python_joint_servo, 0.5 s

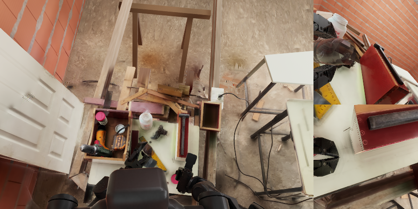R joints 15 -48 42 -120 -84 7 -66, 220 -220 15, 32 -12 -94, -37 -93 -1, 1. L joints 18 20 -35 -95 -48 -3 11, 345 -25 93, 80 -55 -25, -52 -41 -75, 49. Camera 60 -44 1348, 39 -2 -92, -2 -100 2
right.servo_j([0.269, -0.845, 0.736, -2.098, -1.465, 0.114, -1.160])
right.gripper.move(0.001)
left.servo_j([0.315, 0.343, -0.619, -1.663, -0.838, -0.050, 0.187])
left.gripper.move(0.049)

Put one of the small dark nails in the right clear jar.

right.servo_j([0.319, -0.934, 0.734, -2.247, -1.443, 0.112, -1.144])
right.gripper.move(0.000)
left.gripper.move(0.030)
